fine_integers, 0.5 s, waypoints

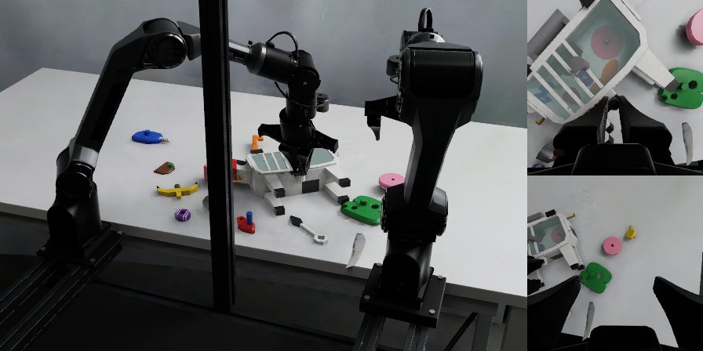R 249 -261 181, 47 6 -88, 14 -99 0, 100. L 261 -58 81, 27 -6 -96, -21 -98 0, 14. Camera -943 -322 740, 84 24 -49, 27 -96 0
24870,-26067,18052,-30131,-2088,-7517,9980,26063,-5809,8101,30604,-3317,4283,1374

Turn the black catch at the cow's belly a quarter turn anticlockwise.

24872,-26068,18047,-30132,-2090,-7515,9980,26036,-5735,7889,30698,-3308,4225,2846
